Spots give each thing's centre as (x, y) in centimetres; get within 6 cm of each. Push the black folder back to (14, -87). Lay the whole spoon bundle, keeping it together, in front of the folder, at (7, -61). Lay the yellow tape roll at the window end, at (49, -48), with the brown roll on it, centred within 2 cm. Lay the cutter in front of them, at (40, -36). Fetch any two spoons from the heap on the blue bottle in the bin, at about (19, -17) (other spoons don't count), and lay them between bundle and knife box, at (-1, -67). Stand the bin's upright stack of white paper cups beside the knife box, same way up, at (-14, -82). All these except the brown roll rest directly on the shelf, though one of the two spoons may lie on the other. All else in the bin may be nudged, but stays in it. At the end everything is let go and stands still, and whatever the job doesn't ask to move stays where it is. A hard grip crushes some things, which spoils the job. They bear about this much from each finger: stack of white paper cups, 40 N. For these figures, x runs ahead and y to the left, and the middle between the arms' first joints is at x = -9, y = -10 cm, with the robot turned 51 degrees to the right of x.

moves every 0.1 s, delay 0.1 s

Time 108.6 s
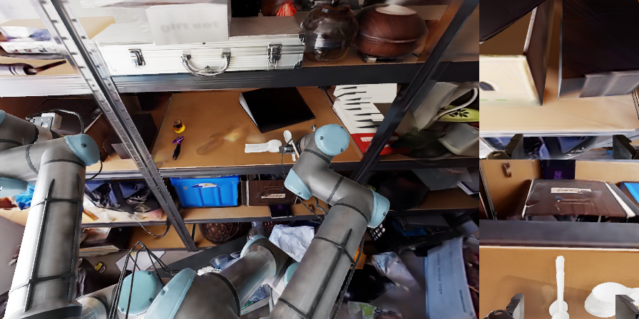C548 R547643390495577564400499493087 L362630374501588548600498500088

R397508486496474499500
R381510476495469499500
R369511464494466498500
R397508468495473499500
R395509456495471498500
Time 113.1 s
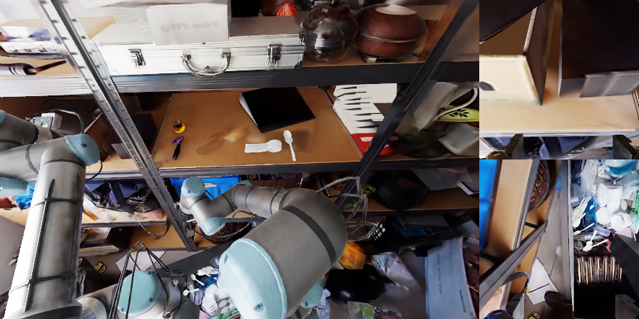C548 R432719347471596500534511406087 L362630374501588548600498500088

R493616465501466493500
R499625456500462492500
R501600462500470494500
R507601456500469494500
R513599451499469495500
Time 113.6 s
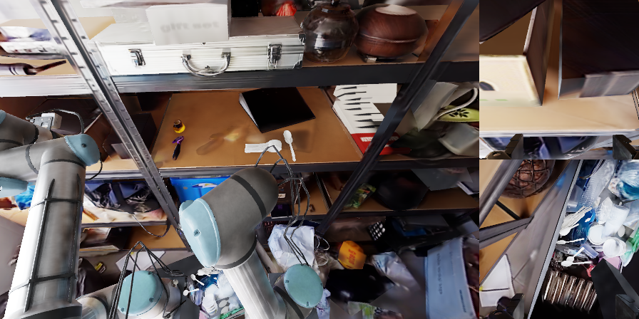C548 R430753338480598492565508424087 L362630374501588548600498500088

R519602444499467495500
R524601440499467495500
R527594440499468495500
R529583443499471496500
R528569450498475496500
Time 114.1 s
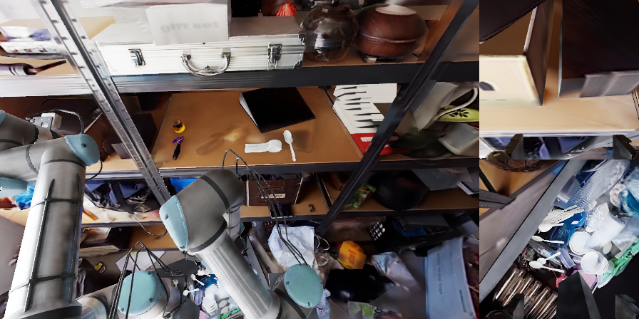C548 R436783322488598487586503449087 L362630374501588548600498500088

R525554458498480497500
R519538469499486498500
R513524480499491499500
R508514488500495499500
R504507493
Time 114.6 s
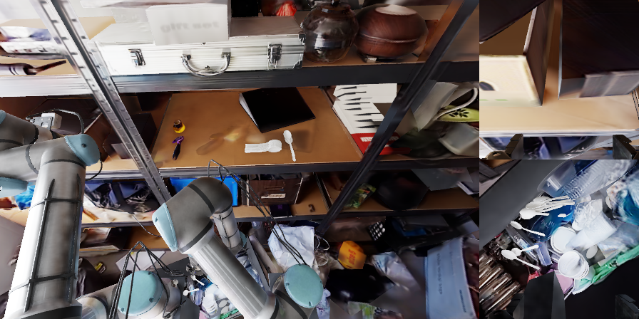C548 R443798311494598484594500467087 L362630374501588548600498500088

R502503496
R501501498
R501501499
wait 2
R499507499498499500500
R497527499494496501500
R495555498488493501500
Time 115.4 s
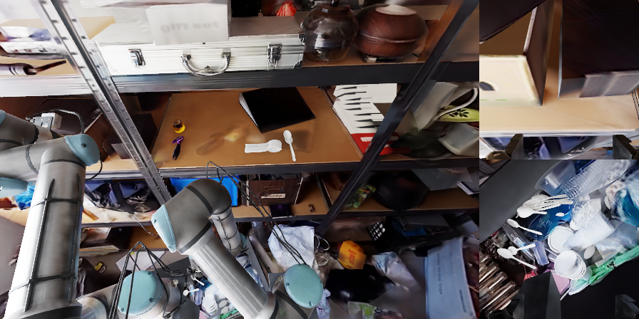C548 R444800310495598483595499469087 L362630374501588548600498500088

R495586496482489502500
R497612490477487504500
R501628483475486506500
R503602484480489506500
R507599479480491507500
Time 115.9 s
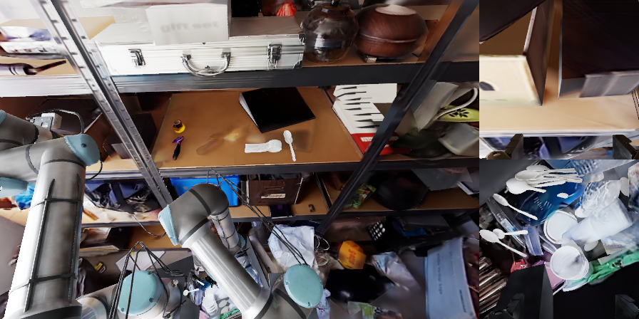C548 R442826308496594465598496480087 L362630374501588548600498500088

R509587477482492507500
R509572479485494506500
R507551484490496505500
R505531490494498503500
R502516495497499502500
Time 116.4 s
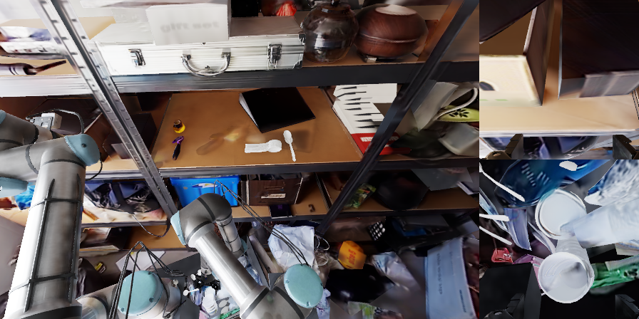C548 R445851301495586449599499489087 L362630374501588548600498500088

R501508498
R500503500
hold
hold
hold
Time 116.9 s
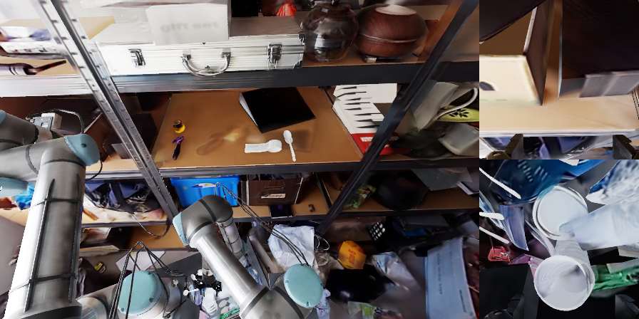C548 R446853301494585447599500489087 L362630374501588548600498500088

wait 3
R498504499497500500500
R496508498495500500500
R493512497493500501500
R493515495491500501500
R492516494490500501500
R492517494490500502500
R493517494491500501500
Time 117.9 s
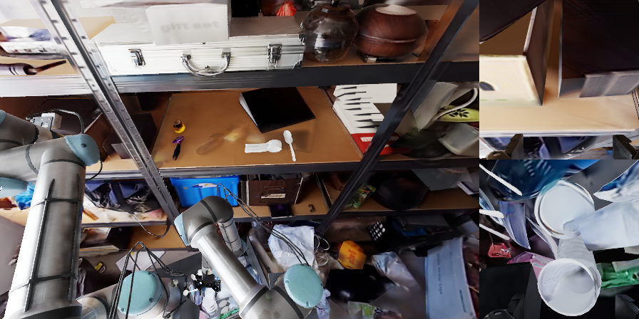C548 R443857300494580440599500489087 L362630374501588548600498500088

R494517493491500501500
R497517493493500501500
R498516492494500501500
R501516492496500501500
R502515491
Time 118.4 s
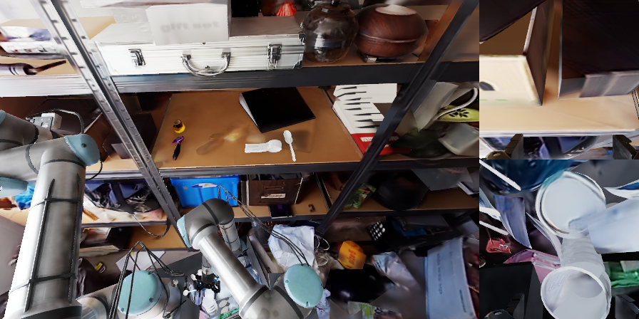C548 R442861298493575435599500489087 L362630374501588548600498500088

R503514491
R504514491
R504514491
R504514491
R504514491
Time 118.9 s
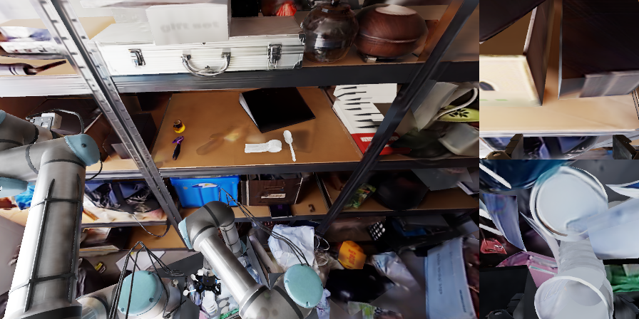C548 R443866296492574433599500489087 L362630374501588548600498500088

R504513491
R504510493500500500460
R503507494500500500460
R502504496500500500460
R501503497
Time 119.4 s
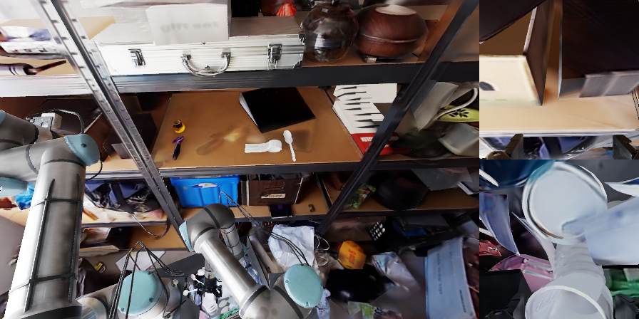C548 R444869294492574433599500489083 L362630374501588548600498500088

R500502498500500500460
R500501499500500500460
R501501498500500500460
R501501498500500500460
R501501498
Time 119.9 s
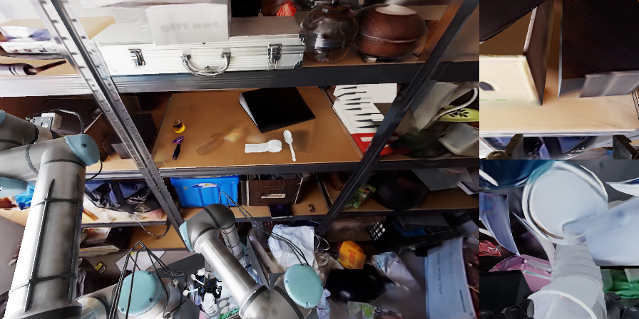C548 R444869294492574433599500488070 L362630374501588548600498500088

R501501498
R501501498
R501501498
R501496499
R501492499
R501487499
R501483501500499500460
R500481503501499500460
R501480503501500500460
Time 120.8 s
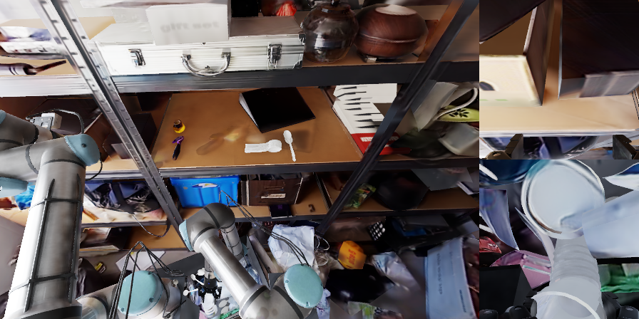C548 R444867293492574433599500489065 L362630374501588548600498500088

R501480503501500500460
R501480503
R502480504
R502480504
R503480504
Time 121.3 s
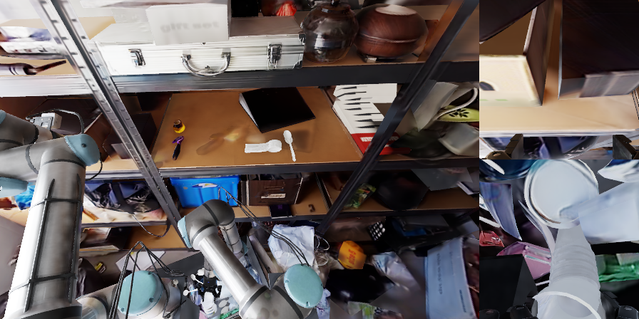C548 R445861294492574433599500489064 L362630374501588548600498500088

R503480504
R503481504
R503481504
R503481504
R503480504
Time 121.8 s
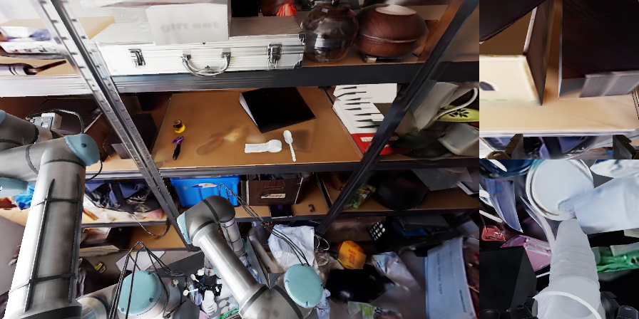C548 R446855295492574433599500489064 L362630374501588548600498500088

R502485503
R501489502
R500494502
R500497501
hold
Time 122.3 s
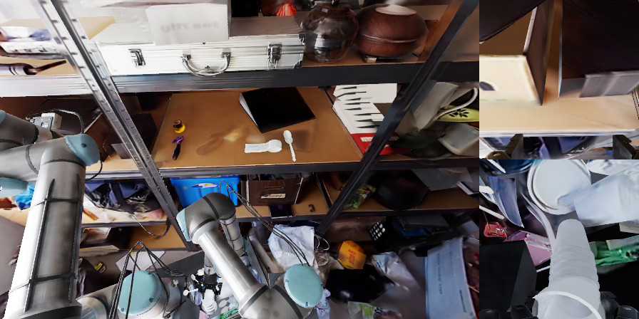C548 R446851296492574434599500489063 L362630374501588548600498500088

hold
hold
R498496503
R494488510501502499490
R487473519502504498490
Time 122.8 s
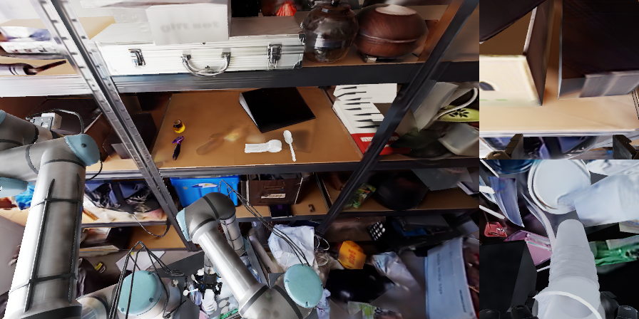C548 R446850296492574434599500489063 L362630374501588548600498500088

R480456531503507497490
R473436542504511497490
R469417550505514496490
R467399555506517496490
R467383557506519495490
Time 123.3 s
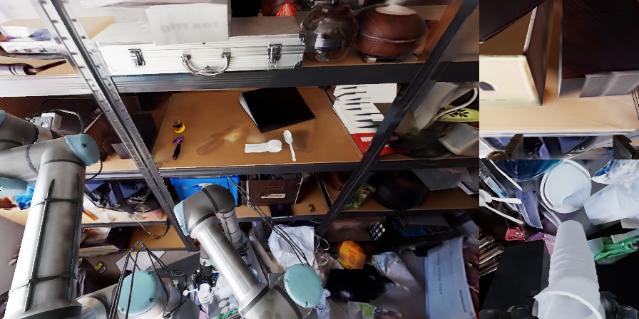C548 R439836306489577437598498480063 L362630374501588548600498500088

R475406543505515496490
R478398540505517496490
R482389536506519496490
R486374534506522496490
R490399525505518497490
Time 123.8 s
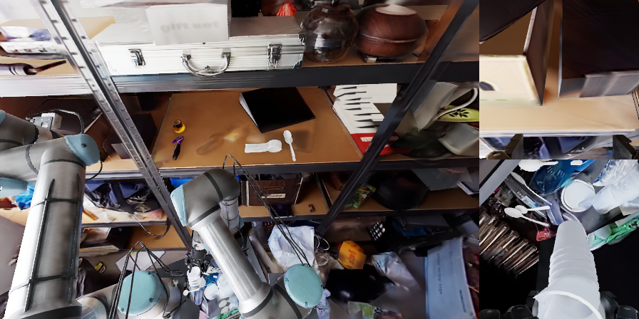C548 R431804320482581445593496463063 L362630374501588548600498500088

R495393519505519498490
R500391512505520498490
R504384507505522498490
R509381500505524498490
R514386493504524499490
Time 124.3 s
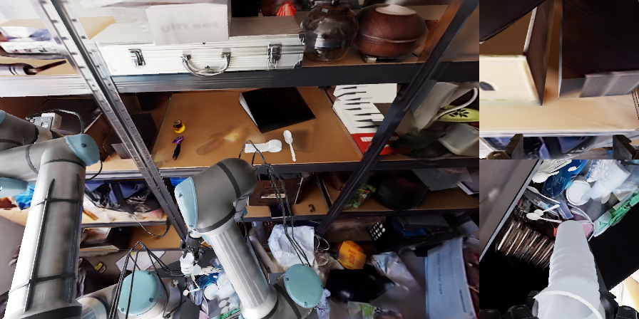C548 R429770326473585455583496444063 L362630374501588548600498500088

R517396487504524499490
R519409483503522500490
R519424480503520500490
R518438480502517500490
R515453482502514500490
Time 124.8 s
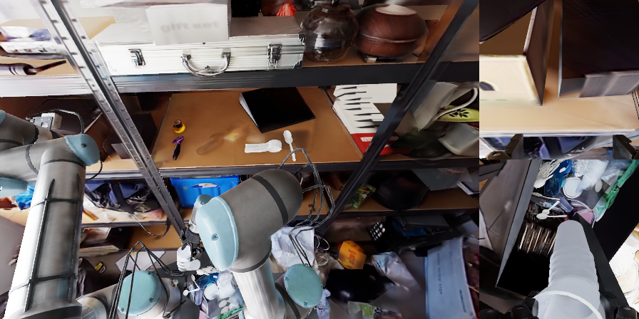C548 R434737322464587467566499425063 L362630374501588548600498500088

R511468487501510500490
R507480491501506500490
R504489495500504500490
R502495497
R501498499
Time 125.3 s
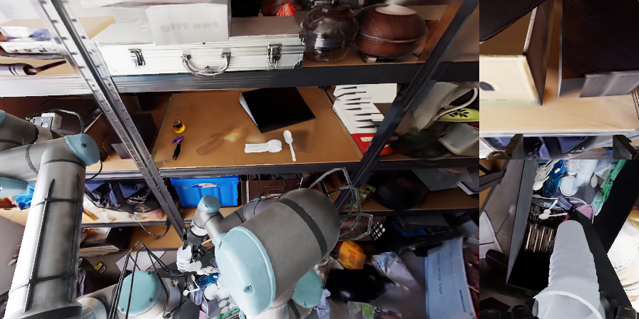C548 R437729319461587471560500420063 L362630374501588548600498500088

hold
hold
R500495506500502500490
R500479523501508500490
R501455548501517501490
R505423576502528501490
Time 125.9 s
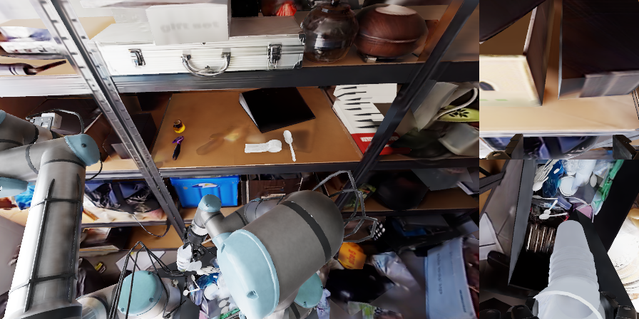C548 R437727321460587472557500418063 L362630374501588548600498500088

R516388598503538502490
R515404582503533501490
R529378587503539502490
R525407561502530502490
R540378564502538503490
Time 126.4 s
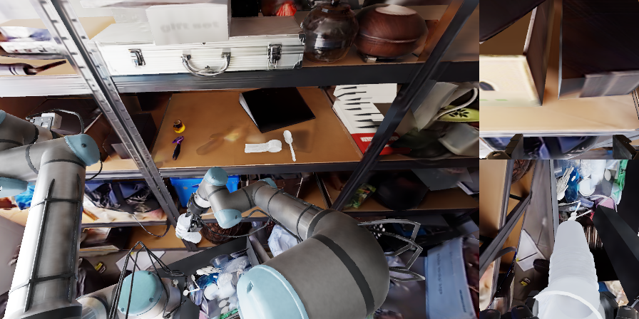C548 R440700345452587489527502404063 L362630374501588548600498500088

R533405545502529503490
R550374544502538504490
R540402530502529503490
R556374523502538505490
R544403513502529504490
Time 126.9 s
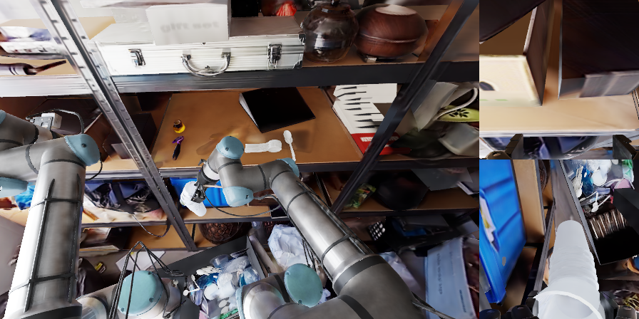C548 R451667361449586508491504400063 L362630374501588548600498500088

R556380501503537506490
R543409496502528505490
R551392482503534507490
R554387466504537508490
R543409469503530507490
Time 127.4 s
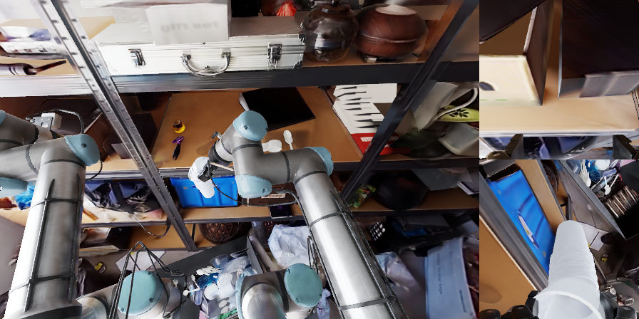C548 R467632362451582530455505411062 L362630374501588548600498500088

R541413459503531508490
R533426457503527507490
R526441461503522506490
R517460471502515504490
R510476482501509502490
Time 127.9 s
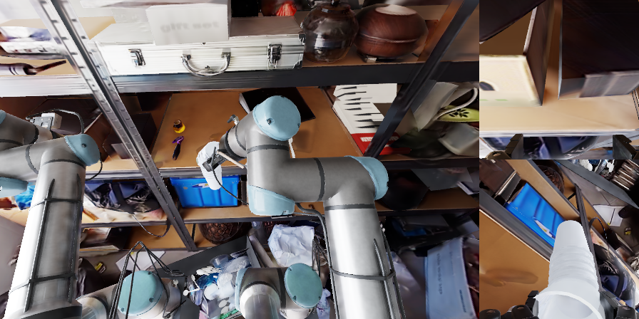C548 R478610351455578544432503427062 L362630374501588548600498500088

R505487490501505501490
R503493496
R501497498
R501498499
hold
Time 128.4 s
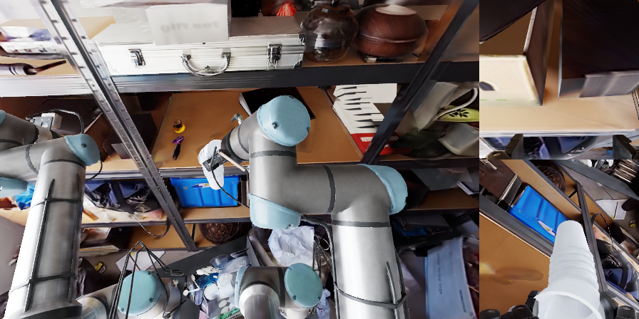C548 R480605348457576548428502431062 L362630374501588548600498500088

hold
R503500506500501500490
R513500520500505500490
R530501542501512501490
R553502566502520501490
R580503586502528502490
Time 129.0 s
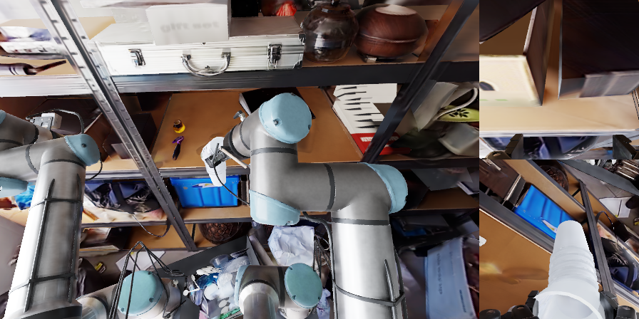C548 R484604354460576551423503436062 L362630374501588548600498500088

R608505599503534502490
R592505579502528502490
R613506579503531502490
R586506554502523501490
R612508556503528501490
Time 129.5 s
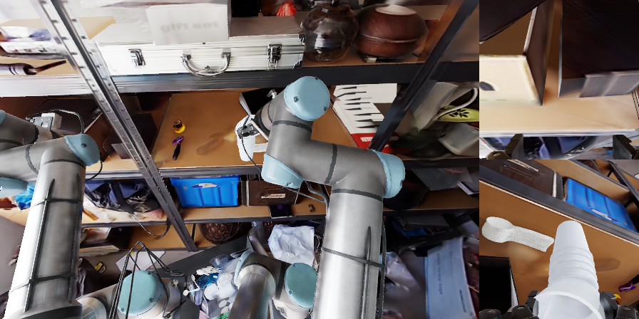C548 R509605379475574563408503460062 L362630374501588548600498500088

R638510553503533501490
R616509541503527501490
R637510535503531501490
R602508522502522501490
R619510515503526500490
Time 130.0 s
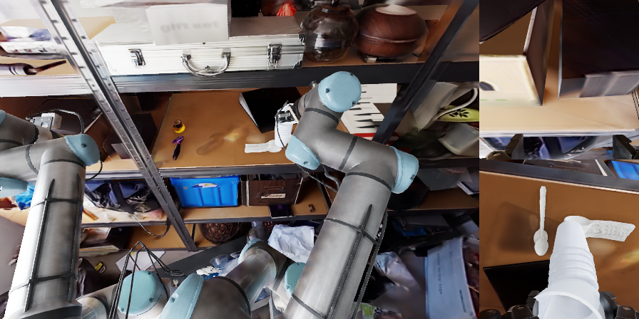C548 R543607395494572570401503489062 L362630374501588548600498500088

R629511506503527500490
R604510502502522500490
R606510495502522500490
R594510491502520500490
R578509490502516500490
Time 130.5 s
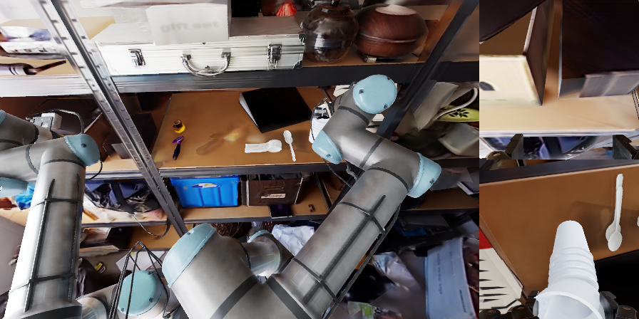C548 R580610398513569571401503516062 L362630374501588548600498500088

R555507492501511500490
R534505494501507500490
R517504497500504501490
R508503499
R504503500
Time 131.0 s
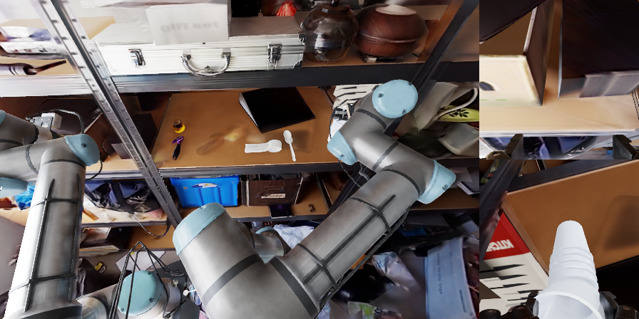C548 R593611397520569570403502526062 L362630374501588548600498500088

R502502500
hold
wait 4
R499503504
R500506508
R500509511500501500490
